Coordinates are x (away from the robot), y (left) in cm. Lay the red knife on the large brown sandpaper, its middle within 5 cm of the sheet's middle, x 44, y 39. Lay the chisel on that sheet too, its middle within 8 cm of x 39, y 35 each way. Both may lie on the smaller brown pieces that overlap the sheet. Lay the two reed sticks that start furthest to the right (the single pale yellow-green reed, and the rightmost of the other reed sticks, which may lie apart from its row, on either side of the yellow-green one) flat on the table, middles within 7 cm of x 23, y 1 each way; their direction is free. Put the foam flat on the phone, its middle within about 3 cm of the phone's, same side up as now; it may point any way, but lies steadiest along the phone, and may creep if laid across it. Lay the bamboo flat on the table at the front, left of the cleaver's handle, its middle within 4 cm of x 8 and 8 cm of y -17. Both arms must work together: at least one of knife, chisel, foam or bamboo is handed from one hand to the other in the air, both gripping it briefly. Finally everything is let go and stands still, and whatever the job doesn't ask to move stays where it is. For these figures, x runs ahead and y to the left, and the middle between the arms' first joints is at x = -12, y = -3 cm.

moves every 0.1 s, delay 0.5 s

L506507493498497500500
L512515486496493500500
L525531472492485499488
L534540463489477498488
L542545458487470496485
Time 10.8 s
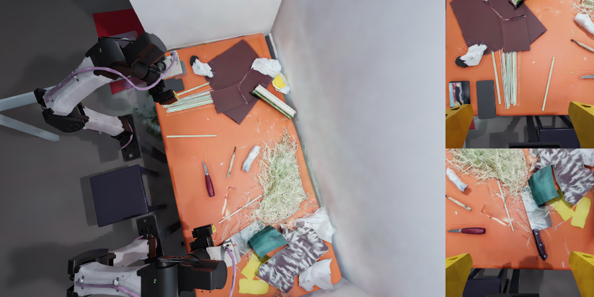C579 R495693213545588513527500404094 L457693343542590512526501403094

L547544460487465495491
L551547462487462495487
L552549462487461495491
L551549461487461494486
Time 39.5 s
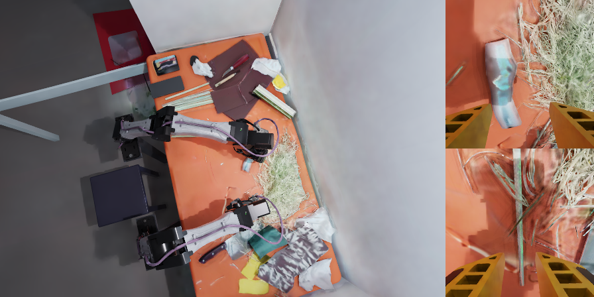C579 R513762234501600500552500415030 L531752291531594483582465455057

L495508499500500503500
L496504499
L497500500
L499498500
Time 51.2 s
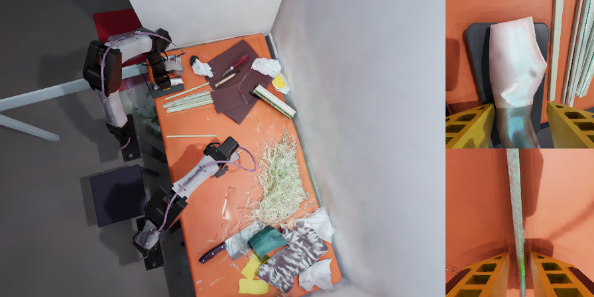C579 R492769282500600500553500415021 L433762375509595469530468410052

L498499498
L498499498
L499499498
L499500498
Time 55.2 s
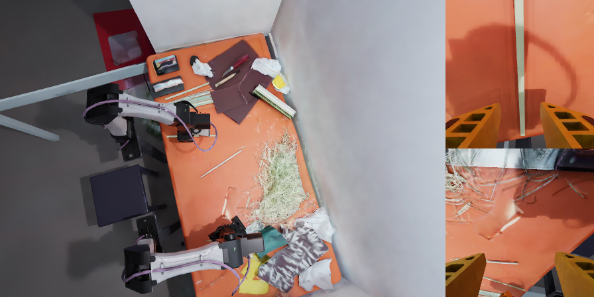C579 R501739221494598518418506443067 L459762317494600499502500400039

hold
hold
hold
L499504501
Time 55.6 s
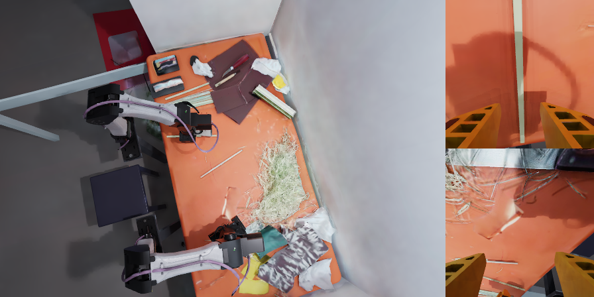C579 R501739221494598519418506443067 L462762317497600500502500400039

L499509502
L499517502
L497525502
L495525502
L495522502
L498514502
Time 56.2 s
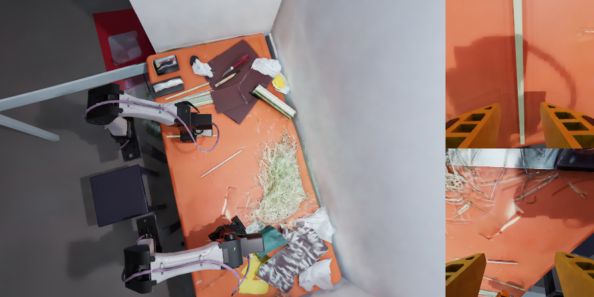C579 R501739221494598519418506443067 L463762317498600500502500400039

L498511502
L496508501
L494507501
L493506501
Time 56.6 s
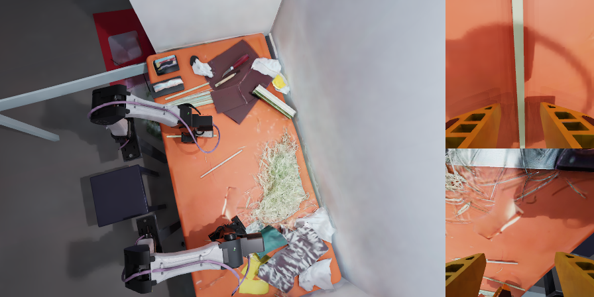C579 R501739221494598519418506443067 L463767317498600500502500400039

L492506501
L492506501
L493505501
L494504501
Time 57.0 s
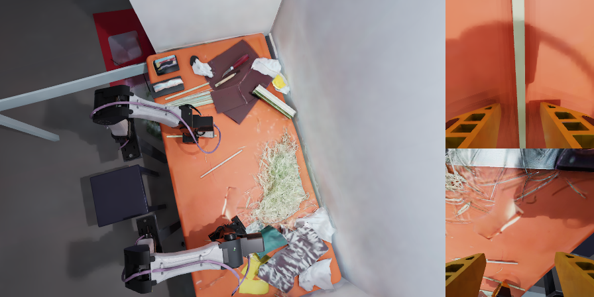C579 R501739221494598519418506443067 L464769317500600500502500400039

L494504501
L494504501
L494504501
L494504501
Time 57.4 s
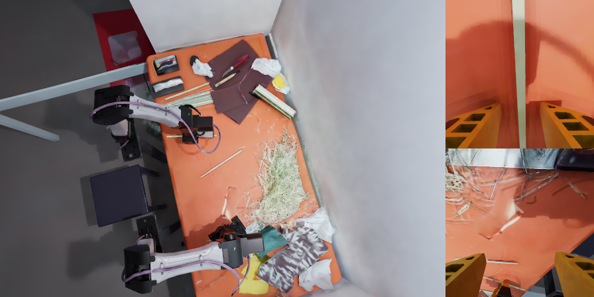C579 R501739221494598519418506443067 L464769317500600500502500400039

L494504501
L494504501
L494504501
L494504501
L494503501500499502462
L494501501500499502462
L494501499499500502485
L494501497499500502495
L494501497499500502495
L494501498499500502495
L494501498
L494501497
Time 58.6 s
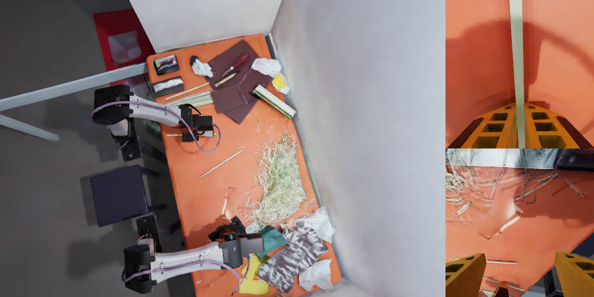C579 R501739221494598519418506443067 L464769318500600502503502400006

L494496497
L494490498
L494473498
L496456498
L500450499
L508450500500500496495
L506465500500500497495
L502478500
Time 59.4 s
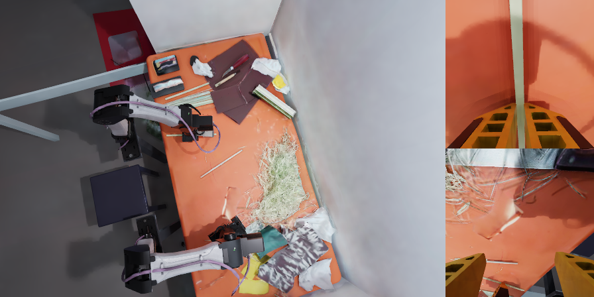C579 R501739221494598519418506443067 L463769318498600501503501400006

L504485500
L507486500501500496495
L510486500501500495495
L510486501501500495495
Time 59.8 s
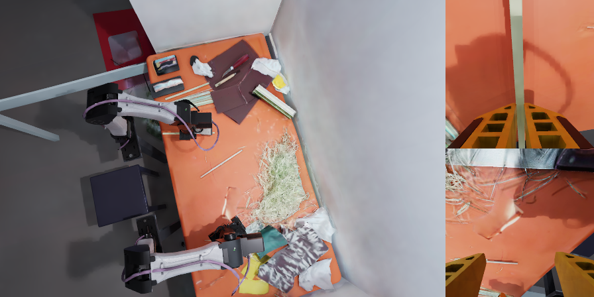C579 R501739221494598519418506443067 L462759317496600500502500400006

L510487501501500495495
L507490501501500496495
L503495501
L501499501
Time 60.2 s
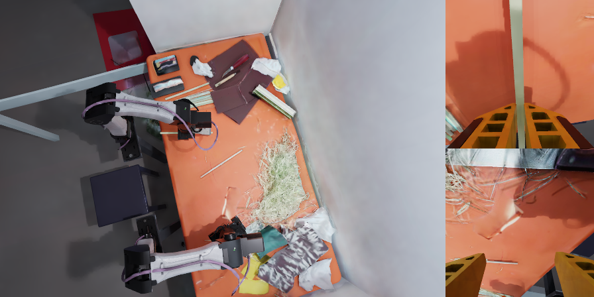C579 R501739221494598519418506443067 L460758317493600500502500400006

hold
hold
hold
hold
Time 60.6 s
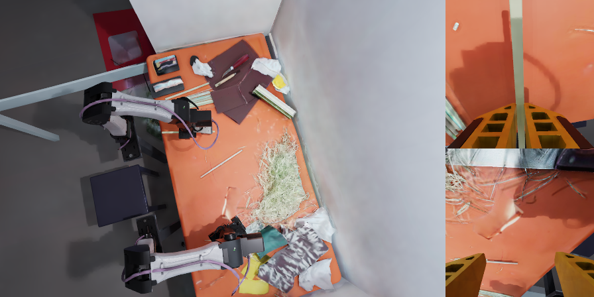C579 R501739221494598519418506443067 L463754317498600500503500400006

hold
L507499494500498500495
L513497488500495500495
L529498473500489500495
L539502461500484502495
L540516458500482503495
L536527462500482503495
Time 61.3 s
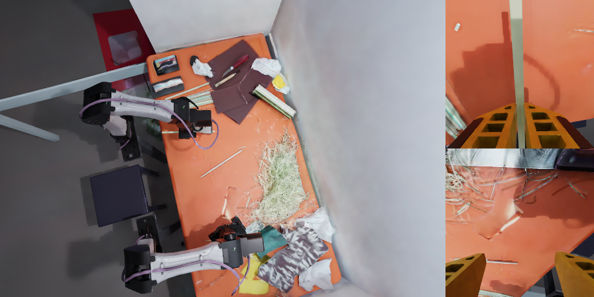C579 R501739221494598519418506443067 L463754317498600500503500400006

L522539476500485504495
L515544485500490502495
L509540494500493501495
L506535497500496499495
